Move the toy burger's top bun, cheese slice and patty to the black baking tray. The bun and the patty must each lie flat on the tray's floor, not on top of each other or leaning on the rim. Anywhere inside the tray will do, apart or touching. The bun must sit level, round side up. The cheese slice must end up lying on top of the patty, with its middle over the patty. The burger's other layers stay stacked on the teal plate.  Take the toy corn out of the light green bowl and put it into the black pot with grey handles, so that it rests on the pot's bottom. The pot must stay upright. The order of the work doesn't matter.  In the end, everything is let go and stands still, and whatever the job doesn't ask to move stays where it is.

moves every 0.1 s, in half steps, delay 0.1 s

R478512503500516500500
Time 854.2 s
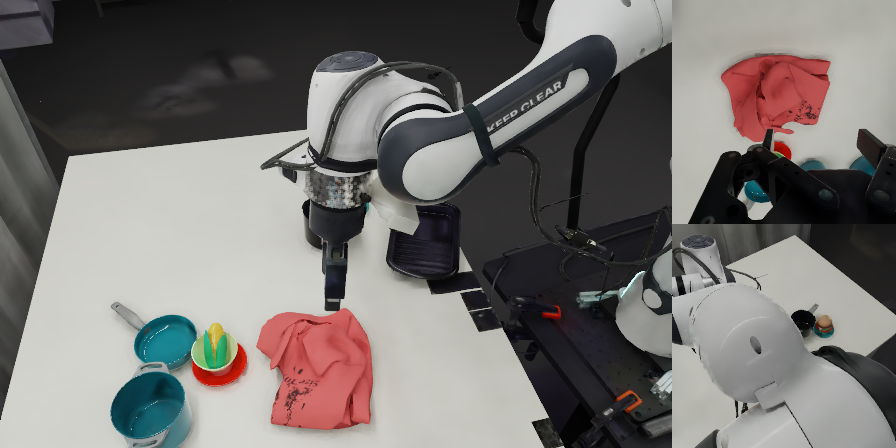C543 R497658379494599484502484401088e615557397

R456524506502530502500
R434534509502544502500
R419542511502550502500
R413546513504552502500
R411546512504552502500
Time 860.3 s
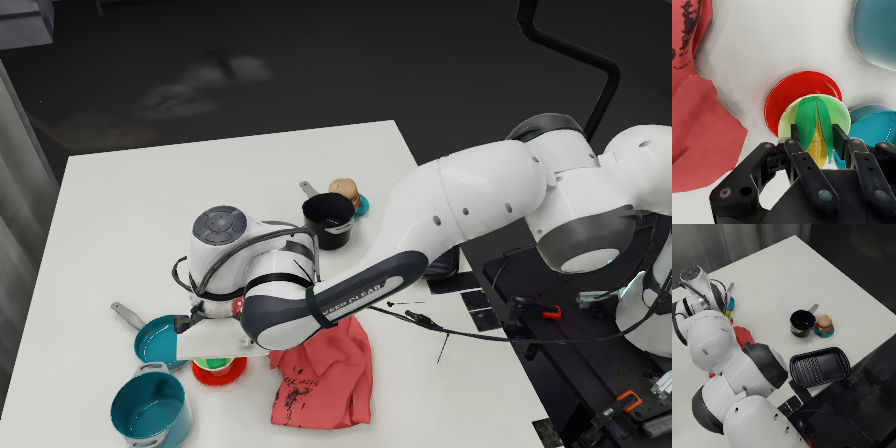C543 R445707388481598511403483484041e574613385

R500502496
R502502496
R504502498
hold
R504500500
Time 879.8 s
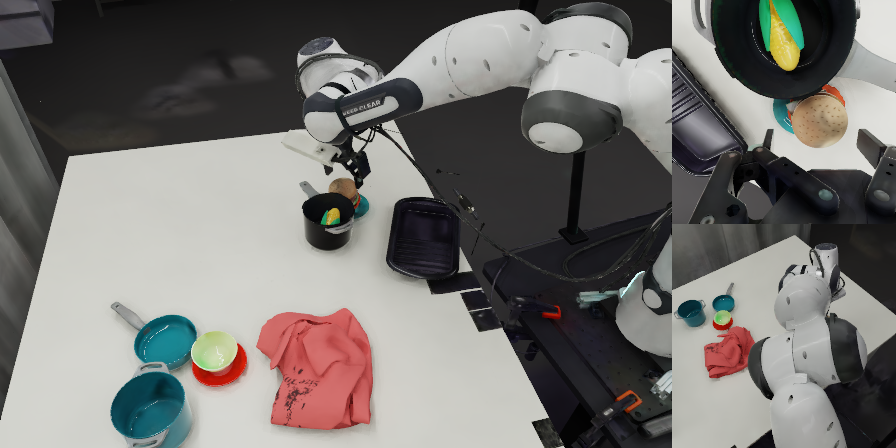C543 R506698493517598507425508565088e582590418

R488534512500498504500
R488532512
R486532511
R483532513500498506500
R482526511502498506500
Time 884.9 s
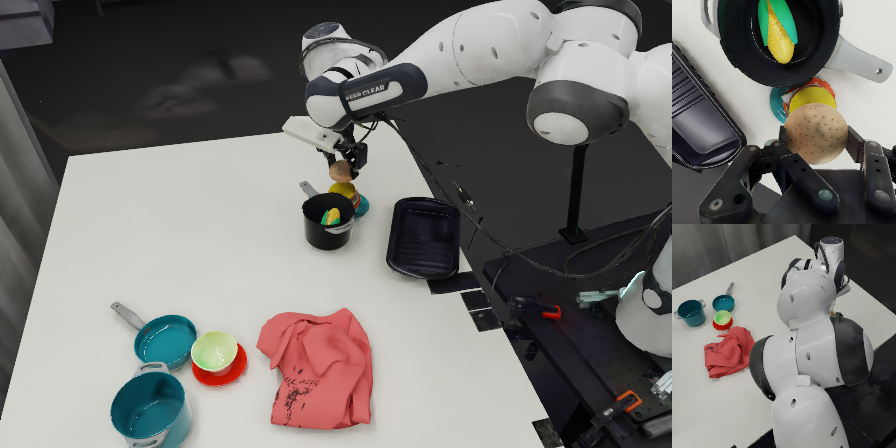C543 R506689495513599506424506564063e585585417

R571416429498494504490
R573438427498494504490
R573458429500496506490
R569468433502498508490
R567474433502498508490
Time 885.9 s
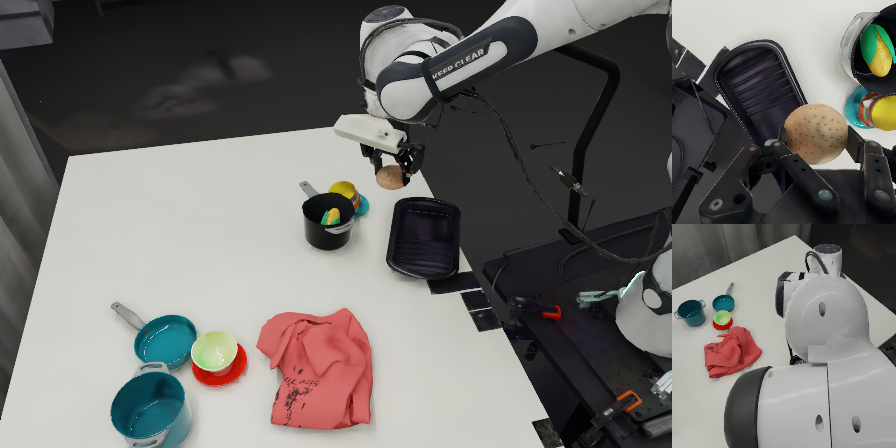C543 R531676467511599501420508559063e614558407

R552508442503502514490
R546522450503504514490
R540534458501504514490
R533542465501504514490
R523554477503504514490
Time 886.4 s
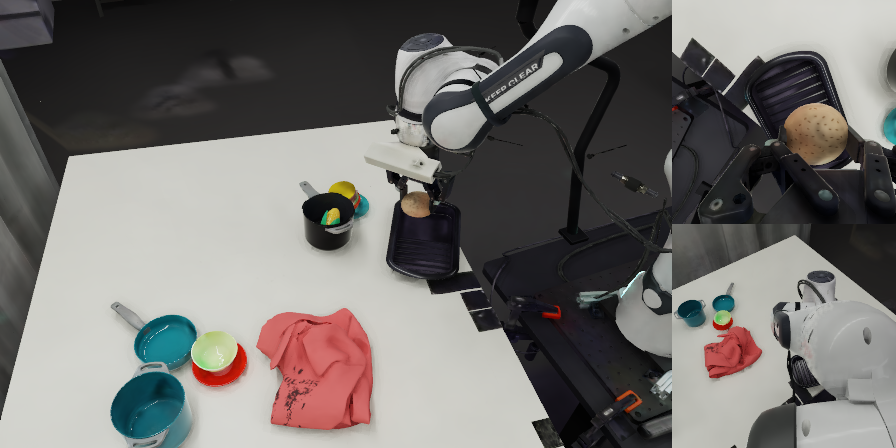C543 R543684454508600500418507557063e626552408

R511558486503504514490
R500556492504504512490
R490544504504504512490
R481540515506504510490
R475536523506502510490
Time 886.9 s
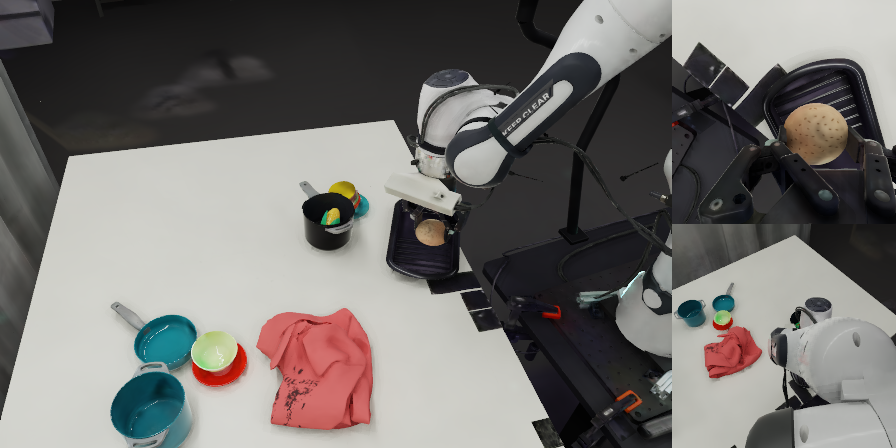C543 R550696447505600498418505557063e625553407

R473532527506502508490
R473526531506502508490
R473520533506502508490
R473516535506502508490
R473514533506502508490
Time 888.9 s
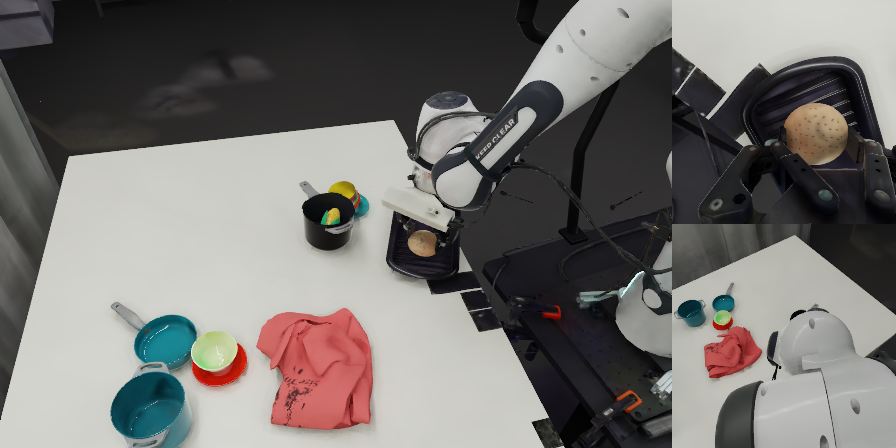C543 R547706450500600500418500558063e614557405

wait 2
R504516504
R506530508
R508540512
R507538514
R504534510
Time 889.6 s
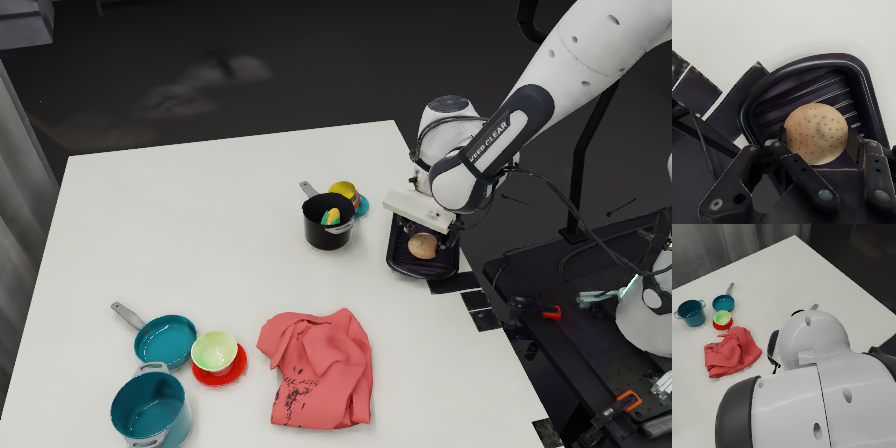C543 R548709451500600500418500558063e612558405

R500528506
R496524502
R496522502
R496522502
R498522502
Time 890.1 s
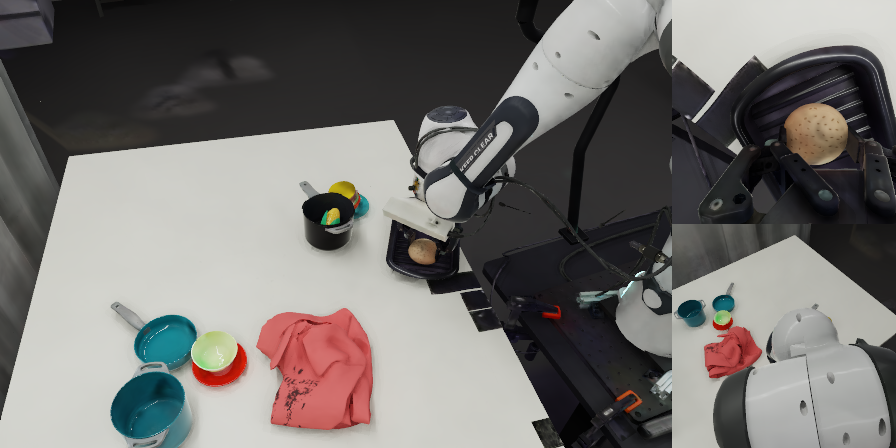C543 R548714451500600500418500558063e608561405

R498520502
R498514502
R498508502
R498502502
hold
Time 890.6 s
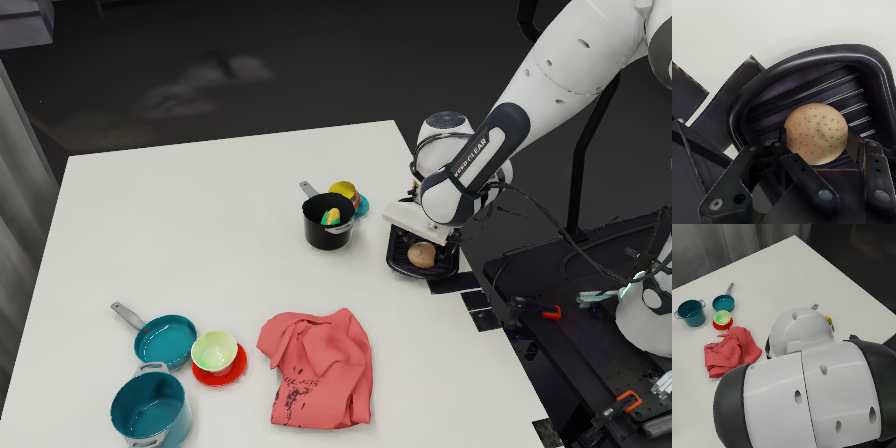C543 R548716452500600500418500557063e605563405

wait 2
R500502500500500500515
R500502500500500500515
R500502500500500500515
R500502500500500500509
hold
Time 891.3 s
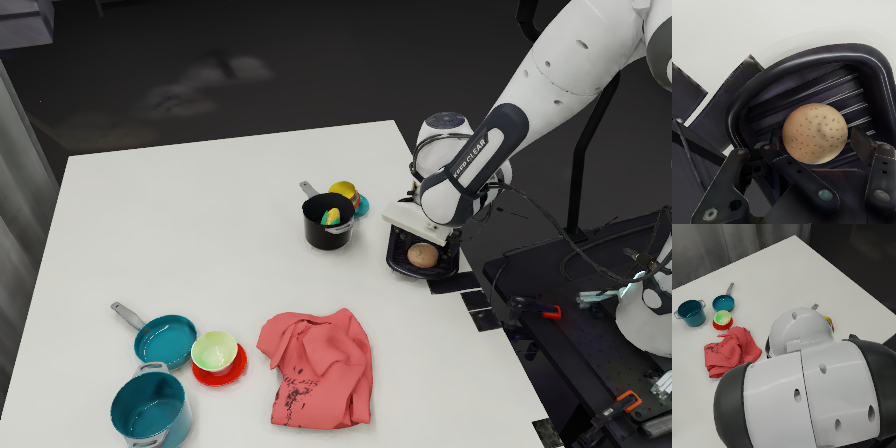C543 R548717452500600500418500557078e605563405

hold
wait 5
R500464500
R500428500500500498500
R483392515500498494510
R471366521498500492510
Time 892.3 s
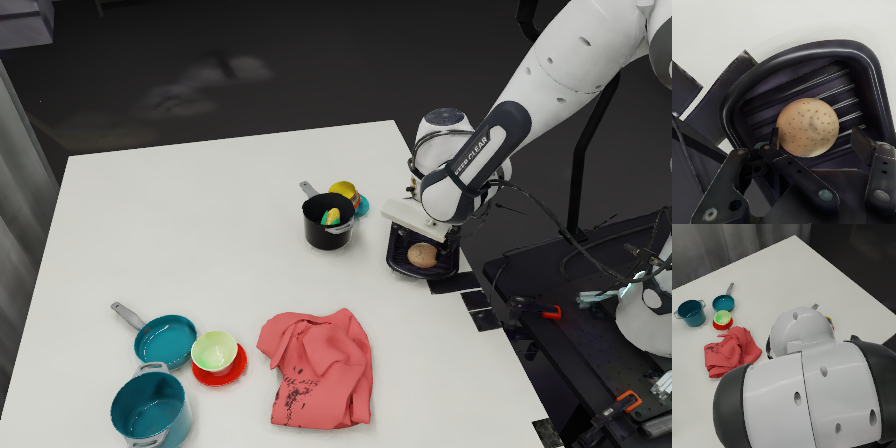C543 R547713454500600502417499556080e606562405

R457384530498500492507
R452412542498502490500
R452440548500502488500
R466468541502502488500
R464486549505500486500
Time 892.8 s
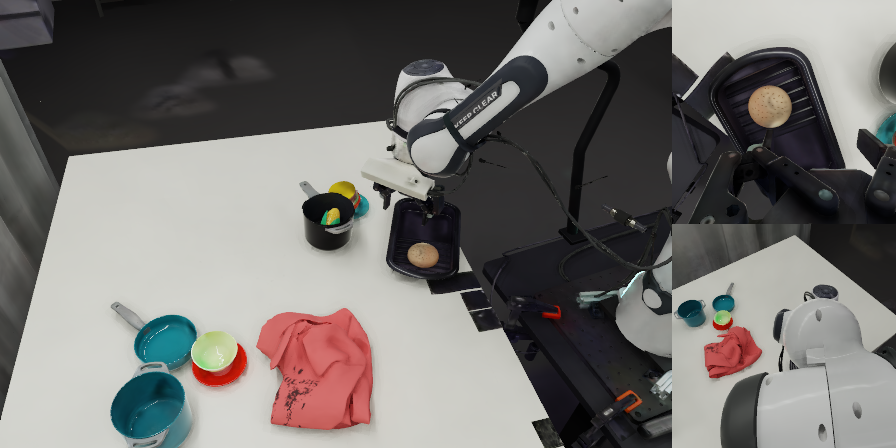C543 R536695461500600501416500555088e613558406

R458496558505500484500
R447498566505498482500
R456502554503498484500
R450506554503498486500
R446508556501498486500
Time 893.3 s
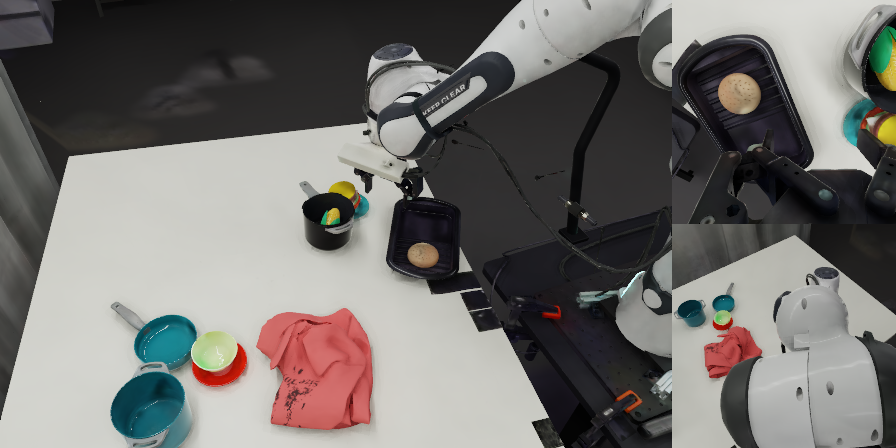C543 R527692471504600504416502554088e604563407

R435508561501496486500
R448508548500498488500
R446510552500498488500
R444512552500498488500
R440510554500498488500
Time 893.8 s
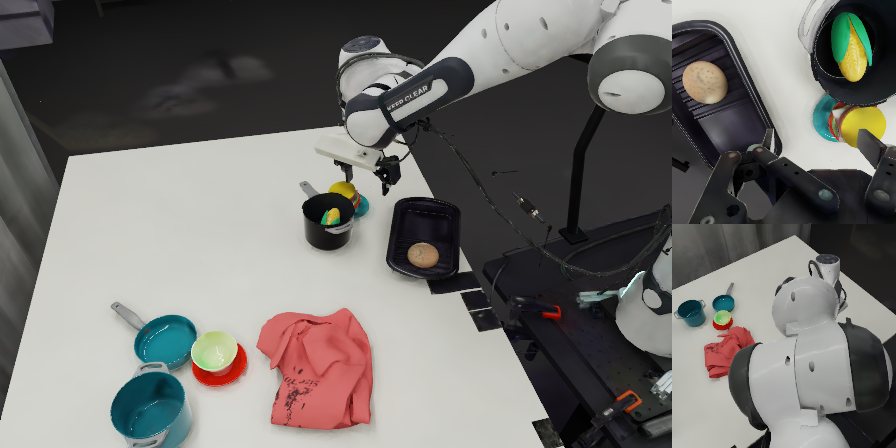C543 R517693481508600506415504553088e594572410

R448510548500498488500
R454514542500498490500
R463516533500498490500
R469516527500498490500
R475514521498498490500
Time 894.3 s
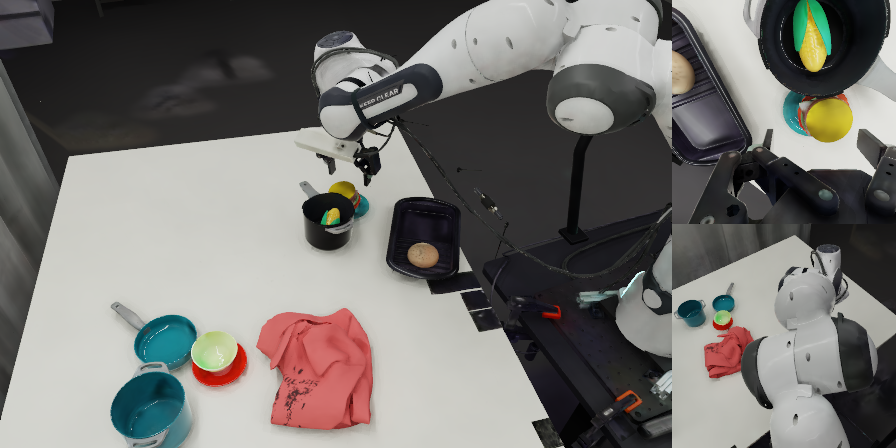C543 R508694490510599507414505552088e587582415

R479512515498500492500
R484510511498500492500
R486508509498500492500
R488508508498500492500
R488508508498500492500
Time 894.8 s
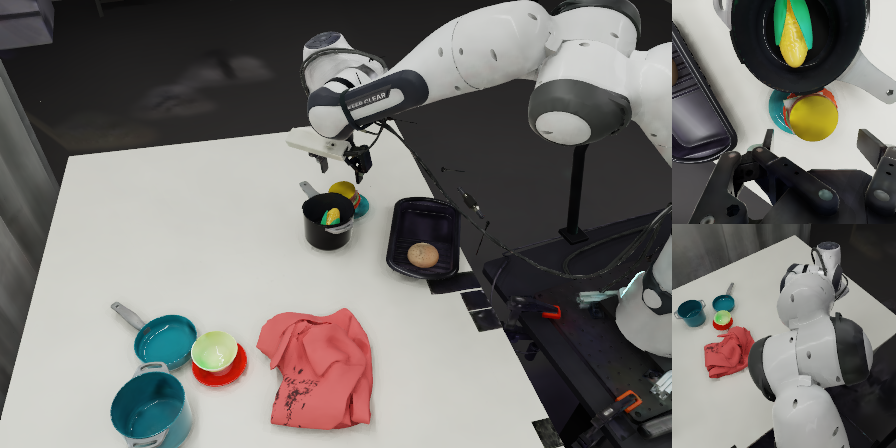C543 R504696494512599507414506551088e584587418

R492508504498500492500
R496506500498500492500
R500504496498500494500
R502502492498500494500
R504502492498500494500
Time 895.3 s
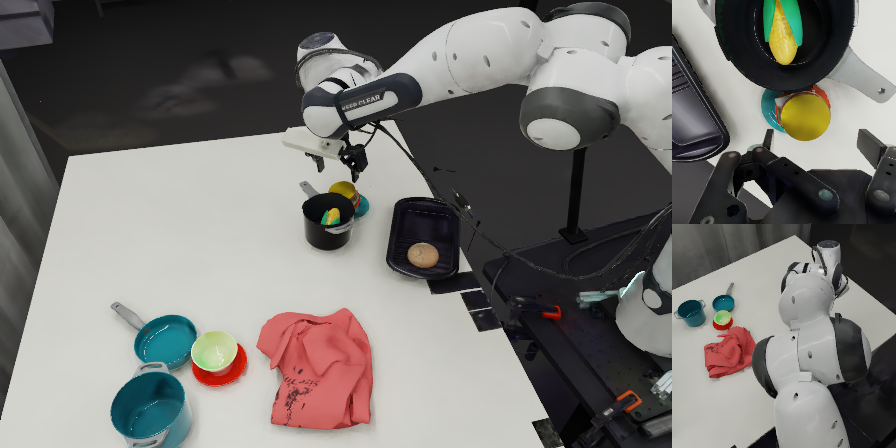C543 R502697496512599508414507551088e582590420

R504500490498500494500
R504502494
R502502496
hold
hold
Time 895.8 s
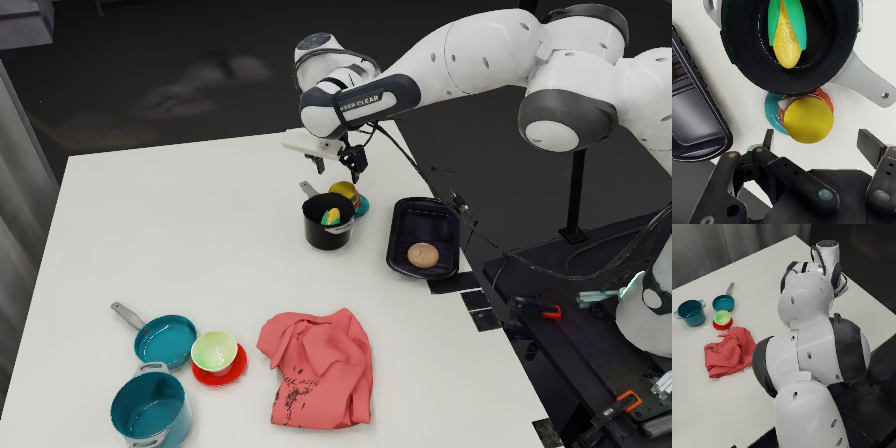C543 R503697495514599506414509550088e582591420

hold
R502498502
R504498502
R504498502
R504498502
R504498502
R504498502
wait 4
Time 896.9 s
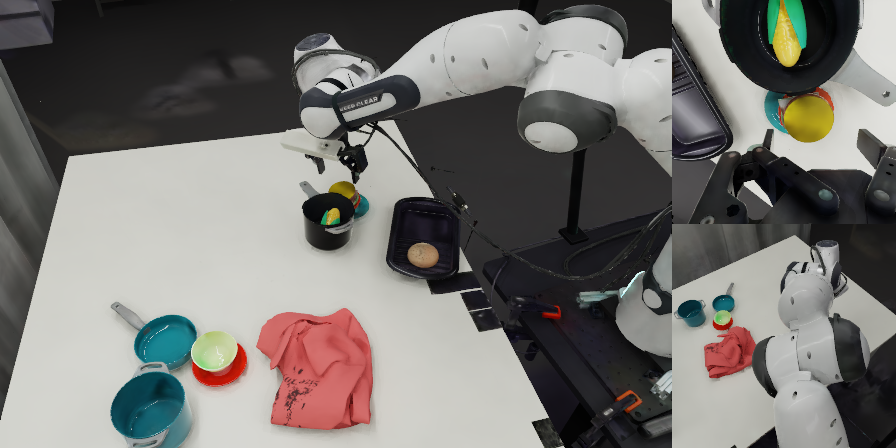C543 R503697495515599507414510550088e582592420

hold
R504518498
R506534500
R508546500
R504546500
R500544502
R496538502
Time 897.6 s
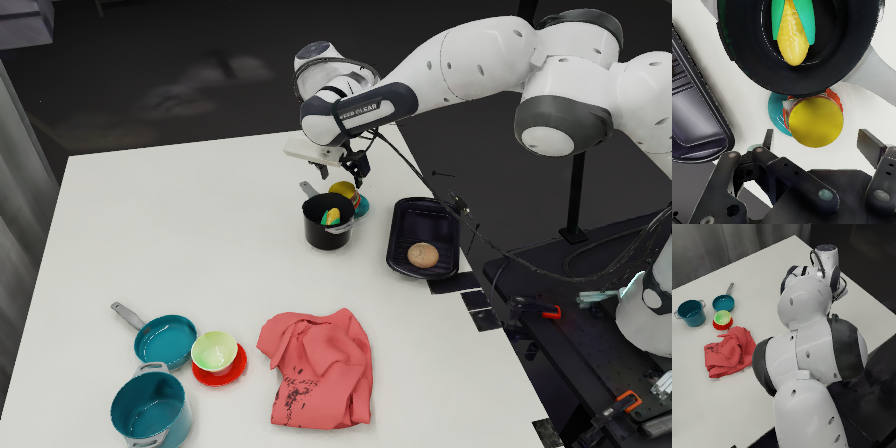C543 R505701495518598506415512551088e581593420

R494534502502500506500
R492530502500500508500
R492530502500500508500
R492530502500500508500
R492530500500500508500
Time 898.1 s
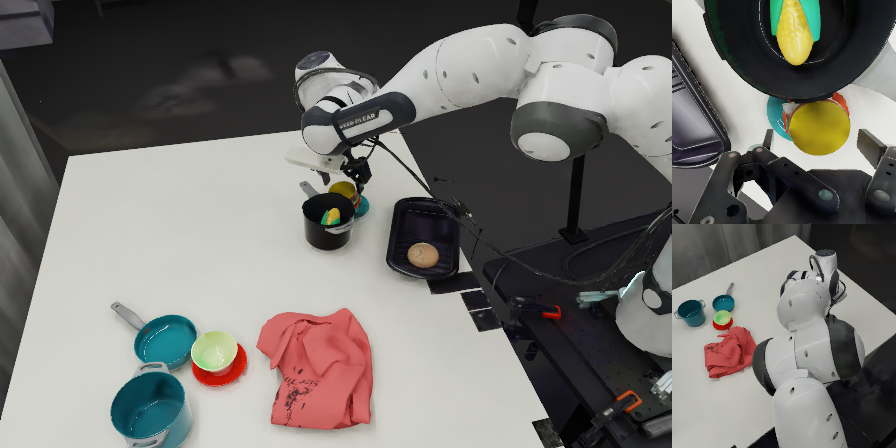C543 R506706495519598507415512551088e580595420

R490524500500500508500
R488518500498500508500
R488514500498502508500
R488512500498502510500
R488510500498502510500
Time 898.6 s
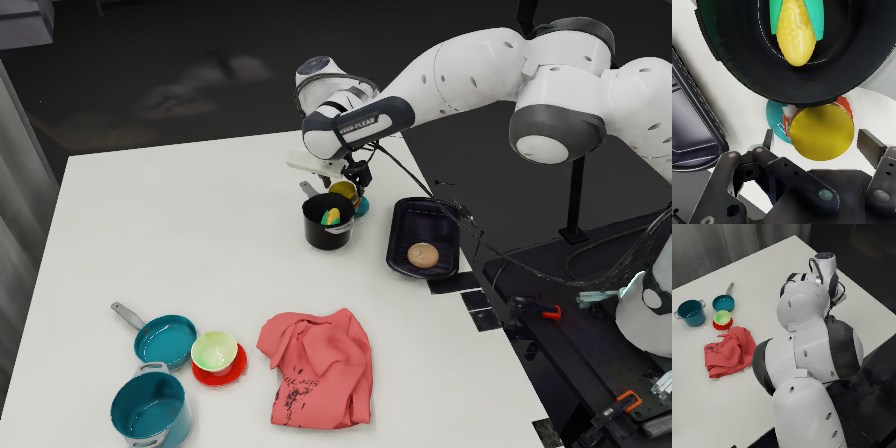C543 R506708495519598508415513550088e579596420

R488510500498500510500
R492510500498500508500
R496506498
hold
hold
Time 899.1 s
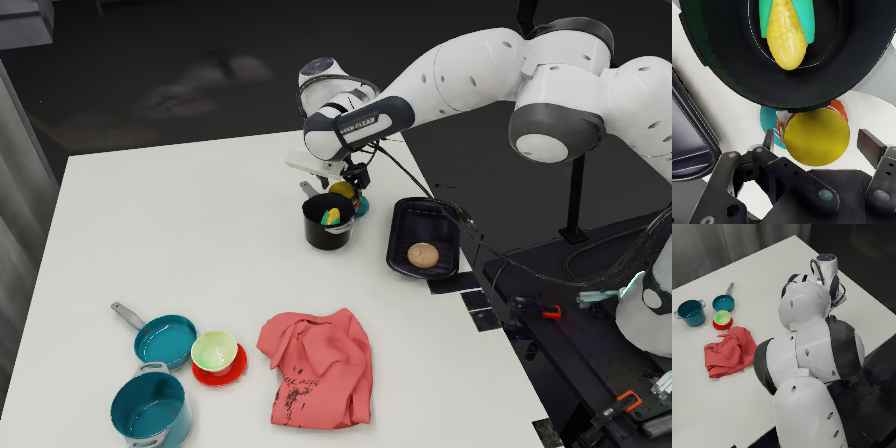C543 R505709496515599507415509552088e580596420

R500496498
R500496498
R502496498
R502496498
R502496498
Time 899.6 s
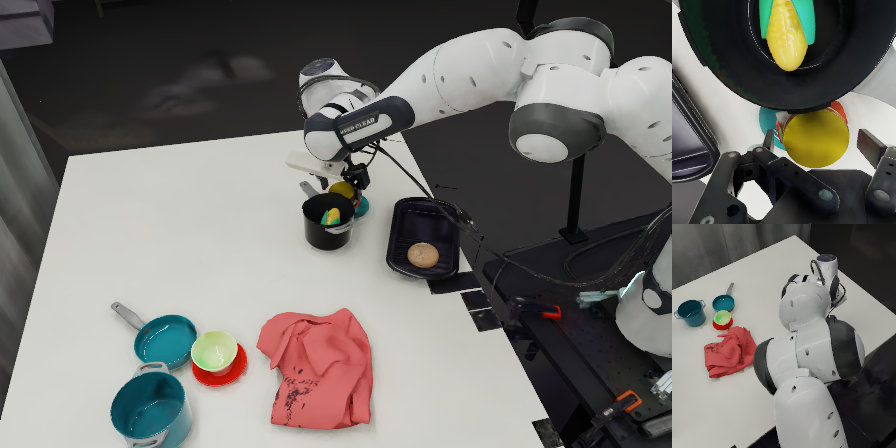C543 R505710496515599507414509551088e580596421

R502496498
hold
hold
hold
hold
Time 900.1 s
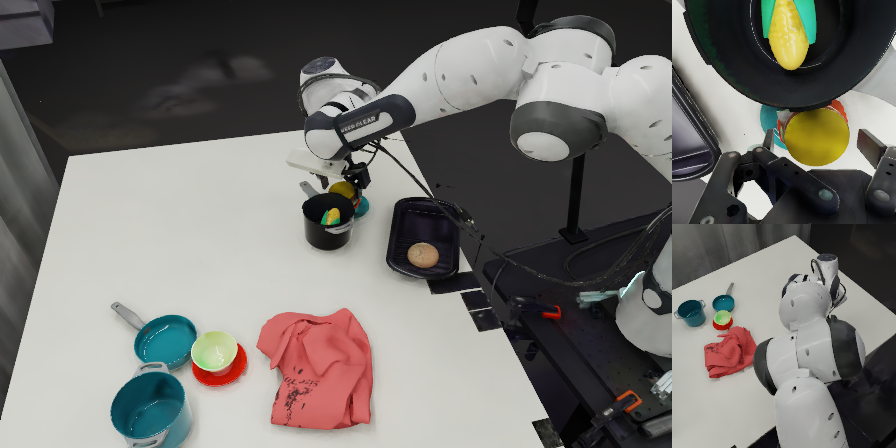C543 R505709495514599507414509551088e580596420

hold
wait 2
R500500502502500498460
R500500502502500498460
R500500502502500498460
R500500502502500498460
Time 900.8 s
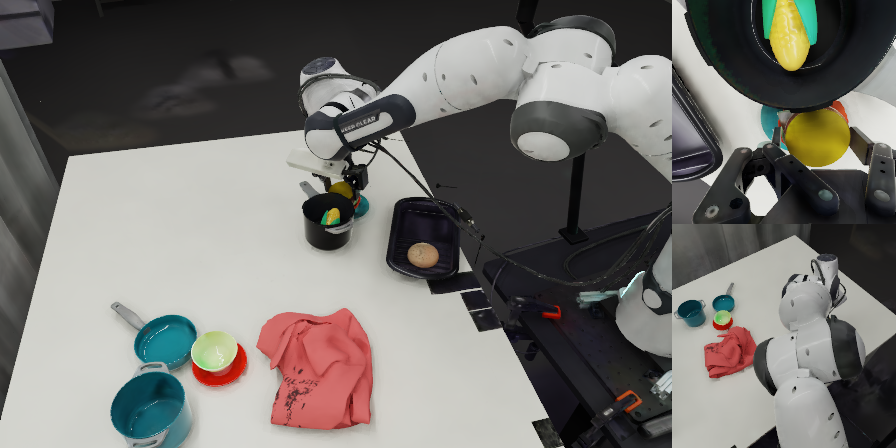C543 R505709495514599506414509551070e580596420

R500500502502500498460
R500502502502500498460
R500502502502500498460
hold
R502502504
R502502504
R502502504
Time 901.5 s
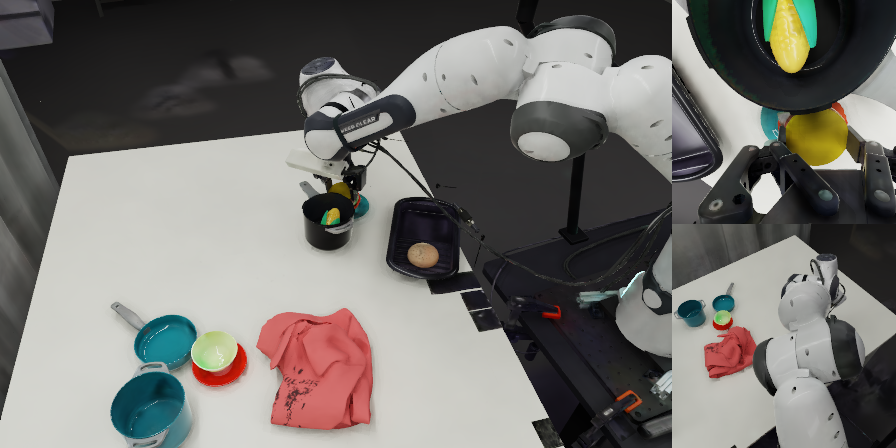C543 R504709495515599507414509550064e580595420

R506476502500502500490
R510452502
R537444487498504504490
R561444468496504506490
R582450453494506508490
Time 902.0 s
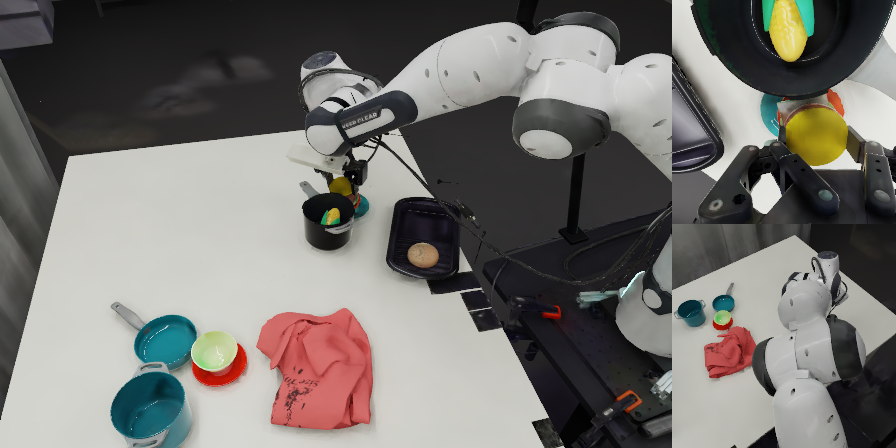C543 R506705497514599508414508551064e581593419

R592462446494504510490
R601472440494502510490
R603480438494502512490
R605484438494500512490
R605484438493500514490
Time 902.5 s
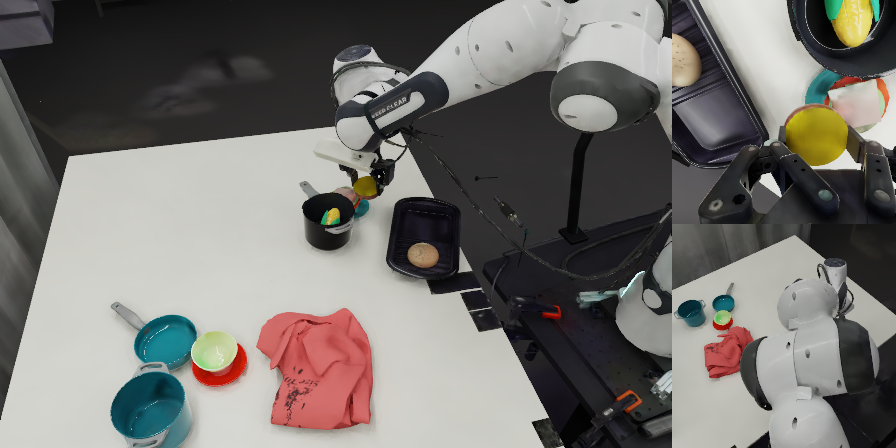C543 R521701490512599506417507555064e589579414

R603484440493500514490
R601484440493500514490
R594486444493500514490
R584486447493500514490
R566486457495500514490
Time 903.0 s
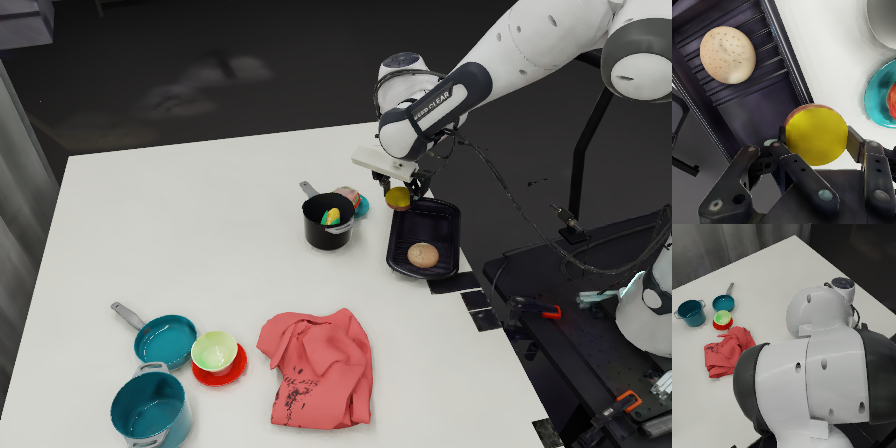C543 R539702481508600503418505557064e600567411

R551492466496500512490
R539496474498498512490
R529498481498498512490
R521498485498500510490
R515498487498500510490
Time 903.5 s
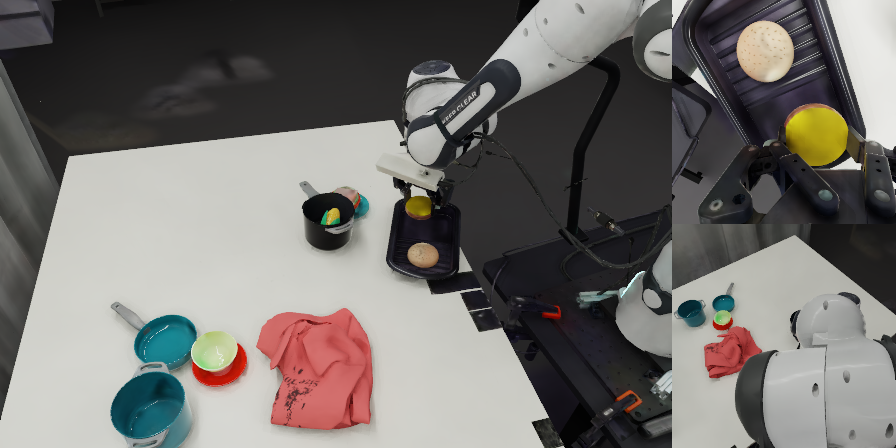C543 R549704476505600501418504557064e607562411

R508496488498500512490
R504496490498500512490
R504496490498500512490
R502494490498500512490
R498490492498500512490
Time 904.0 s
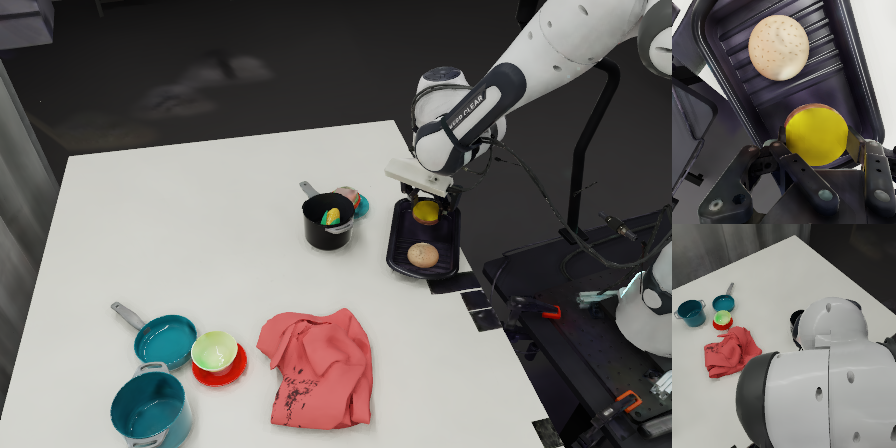C543 R552707475504600501418503558064e608561411

R494488496498500510490
R492484498498500510490
R490484500498500510490
R490484500498500510490
R490484500498500510490
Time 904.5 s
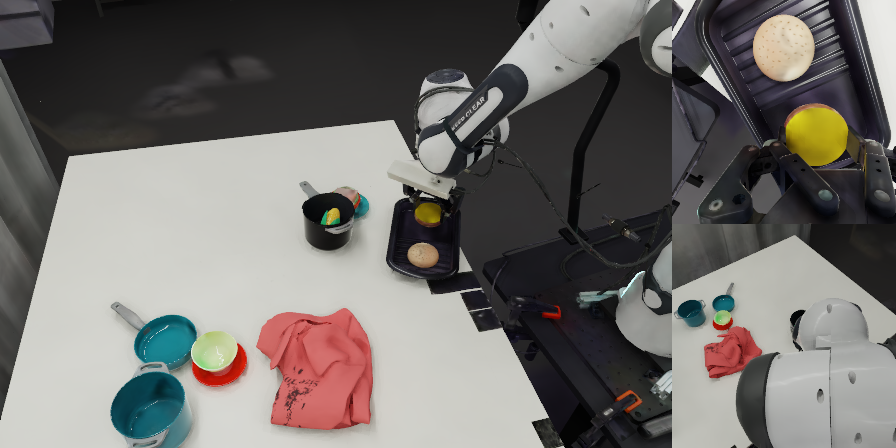C543 R553707474504600501418503558064e608561411

R492486500498500508490
R496490500
R498494500
hold
hold
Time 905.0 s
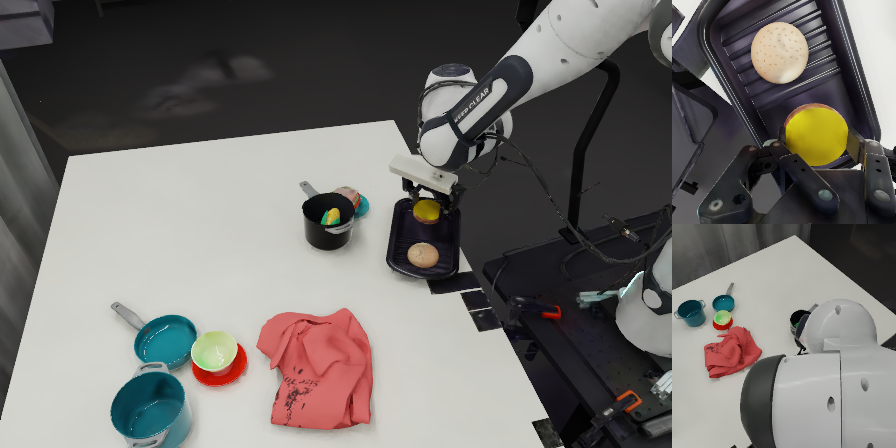C543 R552705474500600499418500558064e611560411

R500504500
R500504502
R500504502
R500504504
R500504504
R500504504
R500504504
R500504504
R500504504
R500502502
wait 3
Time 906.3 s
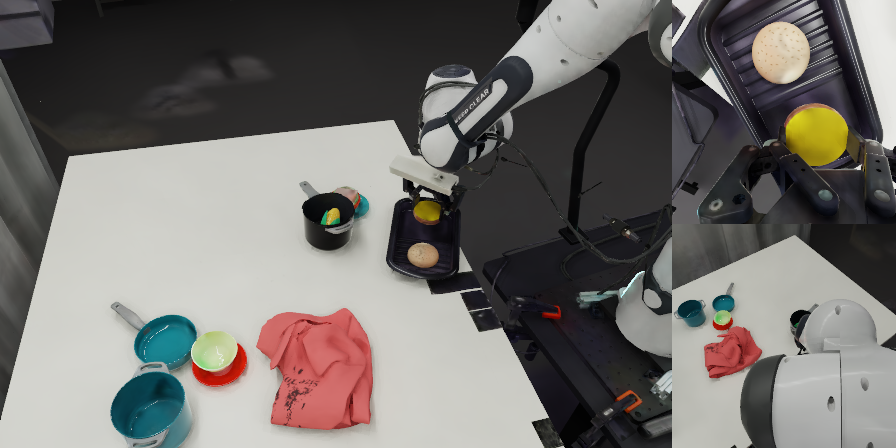C543 R552705474500600499418500558064e610560411

hold
R498518502
R498532502
R498542502
R500540504
R498534504
R496528506
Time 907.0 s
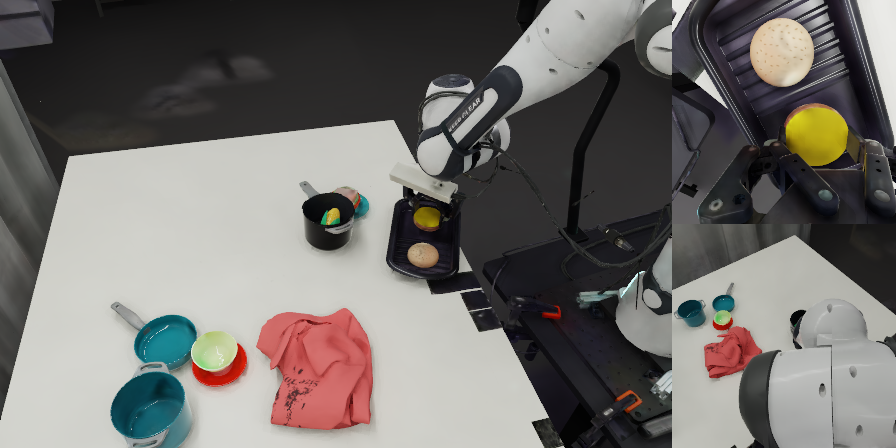C543 R553711473500600500419500558064e607562412

R494522504
R494520504
R494520504
R494520504
R496518504
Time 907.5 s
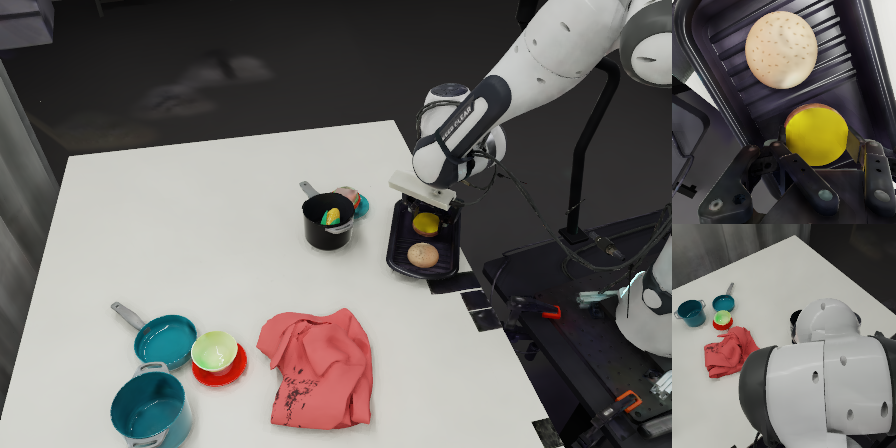C543 R553715473500600500419500558064e604564412

R496512504
R494506504
R494502502
R494500502
R496500502
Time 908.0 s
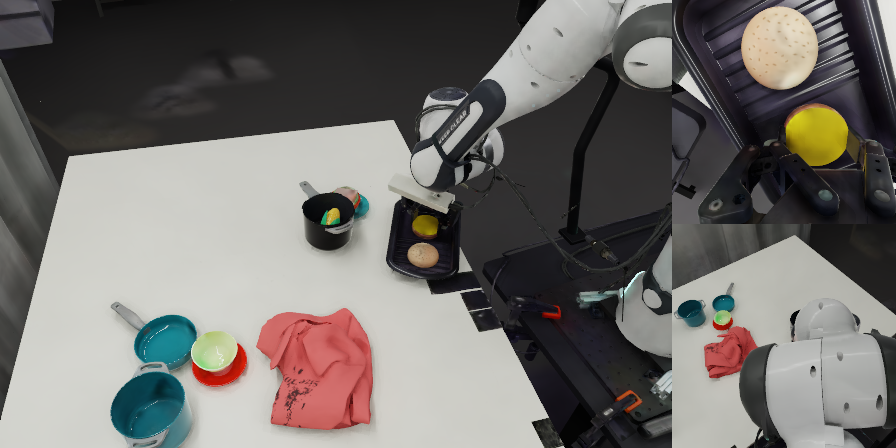C543 R552717474500600500418500558064e602566413

hold
hold
hold
hold
hold
R500500498500500500514
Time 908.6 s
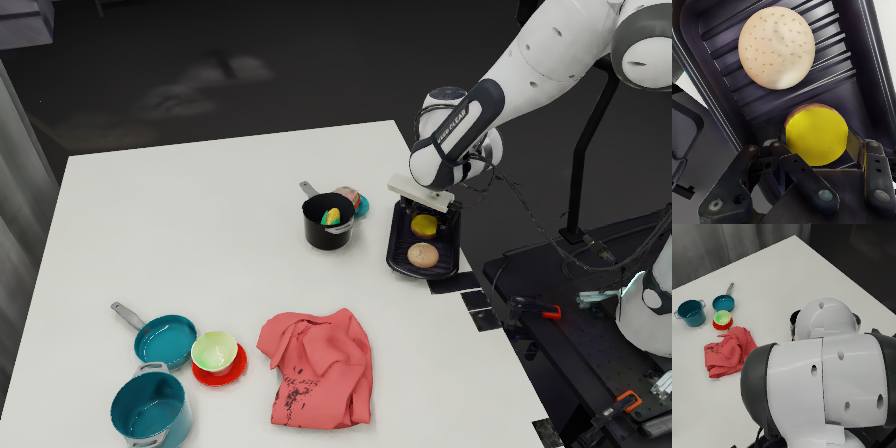C543 R552717474500600500418500558064e602566413

R500500498500500500514
R500500498500500500514
R500500498500500500507
hold
hold
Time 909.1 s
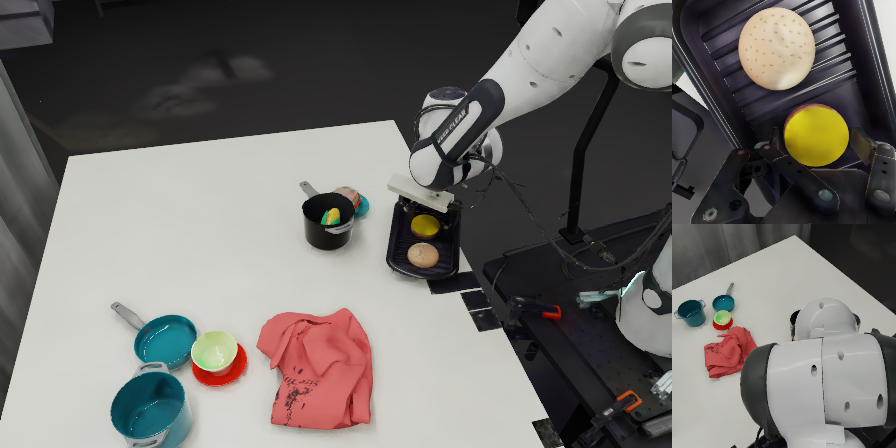C543 R552717474500600500418500558078e602565413

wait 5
R502474498
R502448498
R490414492500500500510
R481388477498502500510
R460386454496502500508
R442394440494504500500
R452424446496504498500
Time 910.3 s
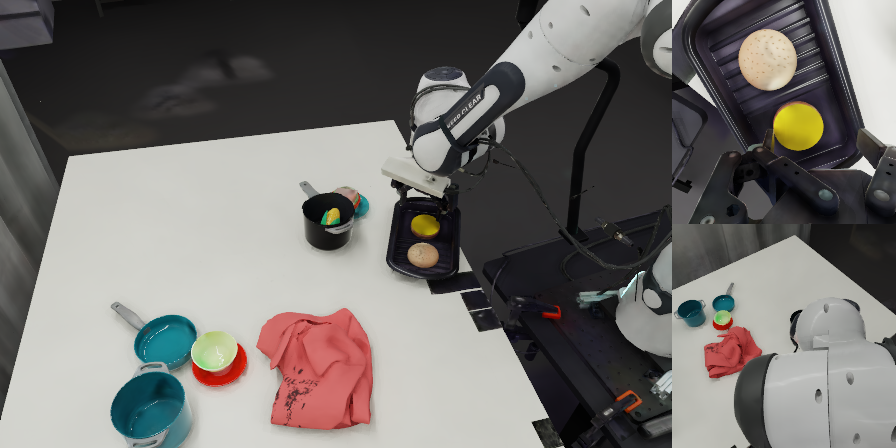C543 R546704473499600502417498556088e608561410

R470450461496504498500
R489472478498504496500
R498480488498504494500
R498482490498504494500
R496480490500504494500
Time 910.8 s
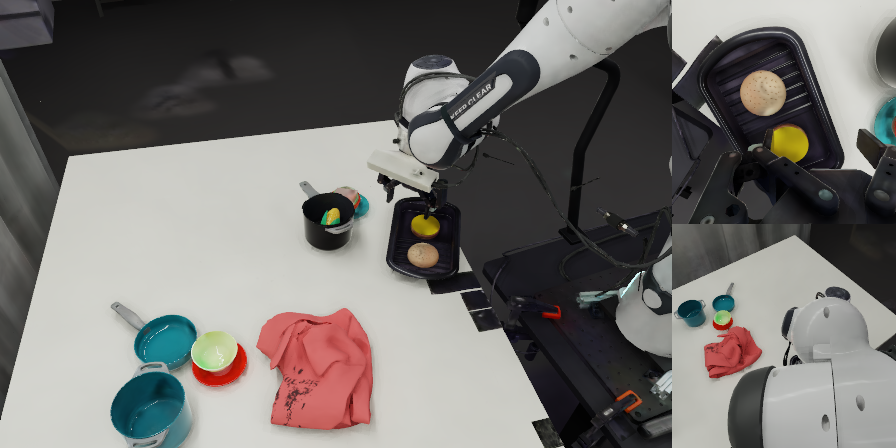C543 R539697466497600500417498556088e613558408

R494480490500504494500
R498482490500504494500
R504486494498504494500
R508488498498504494500
R510488500500504494500
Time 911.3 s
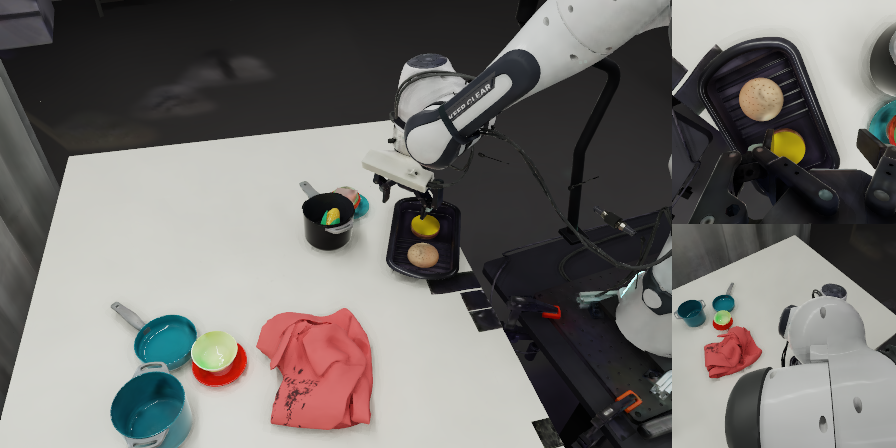C543 R537695465497600500417498556088e613558407

R510488500500504496500
R510490500500504496500
R508490498
R504490496
R502492496
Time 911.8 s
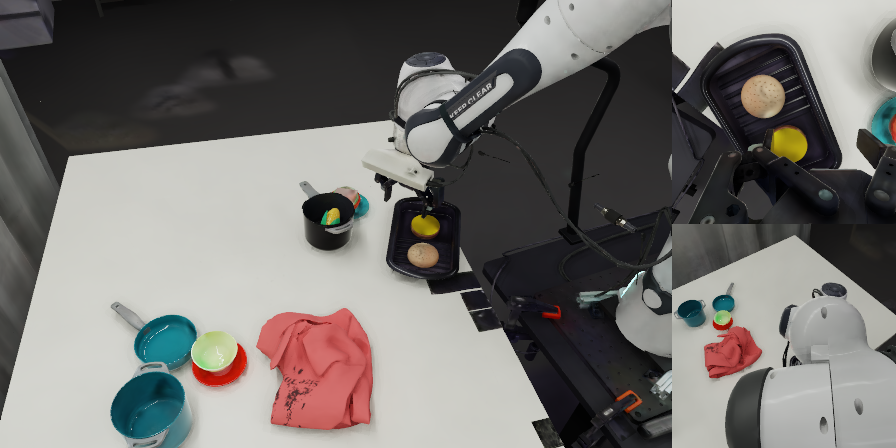C543 R538695465499600500418499557088e613558407

R502496496
hold
hold
hold
hold
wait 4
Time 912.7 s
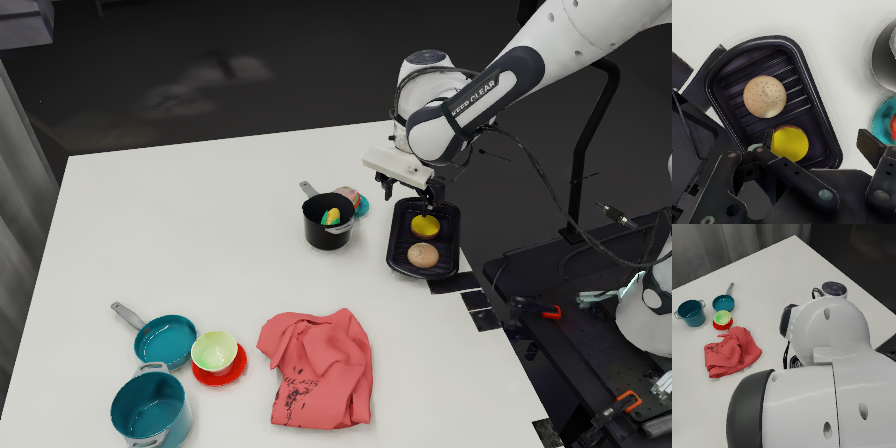C543 R538694465500600500418500558088e614558407

hold
hold
hold
hold
hold
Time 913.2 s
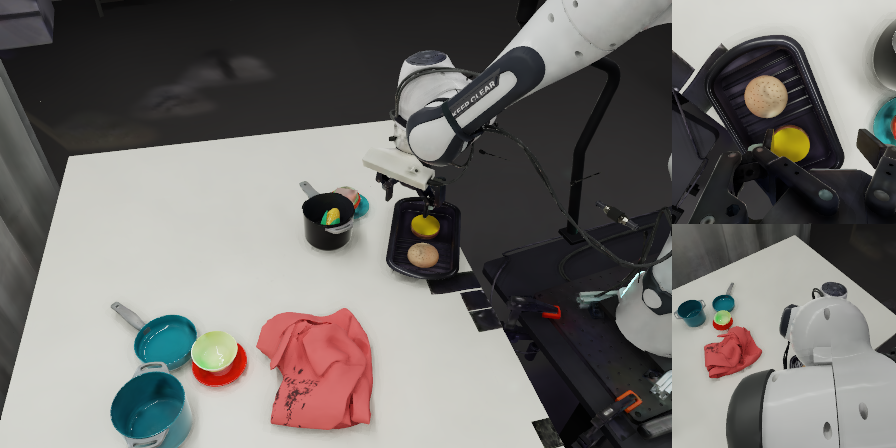C543 R538694465500600500418500558088e614558407

hold
hold
hold
hold
hold
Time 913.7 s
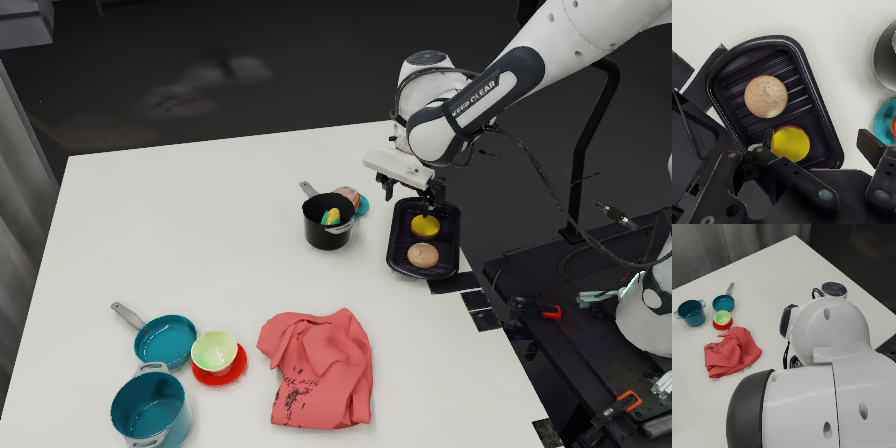C543 R538694465500600500418500558088e614558407

done
